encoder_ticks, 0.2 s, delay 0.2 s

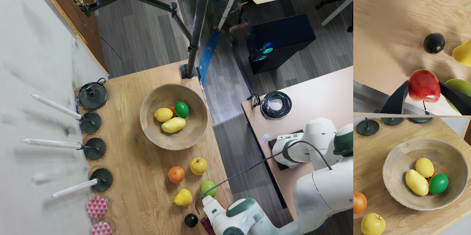R joints -13 1 28 -133 -1 134 43, 490 132 51, -2 3 -100, 28 -96 -3, 76. Camera 580 -165 1107, -6 -17 -98, -95 32 0
1896,2064,2362,536,2034,3571,2537,76

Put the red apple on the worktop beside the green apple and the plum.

1900,2081,2363,532,1995,3596,2564,71
